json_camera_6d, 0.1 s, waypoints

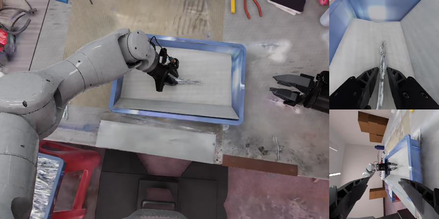R 313 -67 692, -89 -35 30, 20 29 94, 78. L 39 -110 880, 55 25 80, -11 97 -23, 20. Camera 850, 2 -23 -97
{"right": {"position": [0.313, -0.067, 0.692], "rotation": [0.409, -0.893, 0.186, 0.201, 0.287, 0.937], "gripper": 0.078}, "left": {"position": [0.039, -0.110, 0.880], "rotation": [0.827, -0.041, -0.560, -0.106, 0.968, -0.228], "gripper": 0.020}}

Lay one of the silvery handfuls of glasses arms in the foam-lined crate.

{"right": {"position": [0.313, -0.066, 0.692], "rotation": [0.410, -0.894, 0.181, 0.197, 0.281, 0.939], "gripper": 0.079}, "left": {"position": [0.040, -0.110, 0.881], "rotation": [0.828, -0.041, -0.560, -0.105, 0.968, -0.227], "gripper": 0.042}}
